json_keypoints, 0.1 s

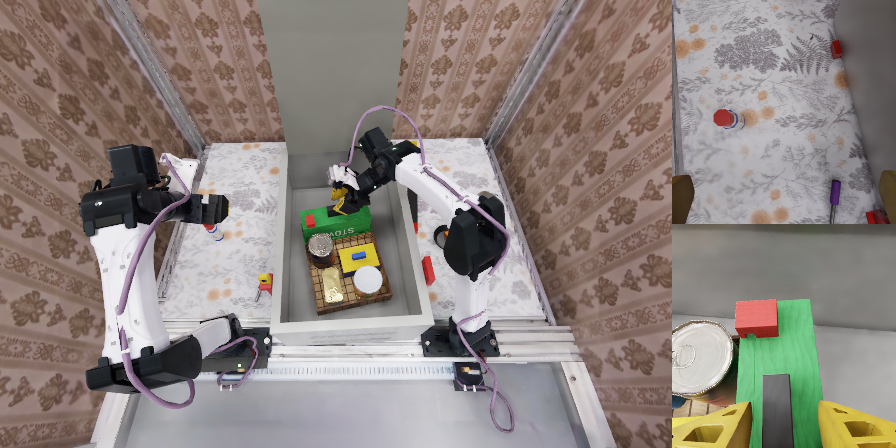R 338 23 189, -15 76 -63, 98 17 -2, 32. L 258 330 304, 57 -7 -82, -13 -99 0, 92. Camera -108 3 845, 50 3 -87, 0 -100 -3
{"right": {"points": [355.1, -68.6, 264.8, 311.7, 18.2, 189.5, 363.4, 27.2, 188.4]}, "left": {"points": [190.1, 338.6, 402.4, 251.0, 274.9, 303.6, 265.1, 385.5, 303.9]}}

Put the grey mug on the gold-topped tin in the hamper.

{"right": {"points": [355.5, -104.4, 302.1, 324.5, -14.5, 223.6, 381.1, -14.8, 221.4]}, "left": {"points": [190.2, 338.6, 402.2, 251.0, 274.3, 303.5, 265.2, 386.0, 303.7]}}
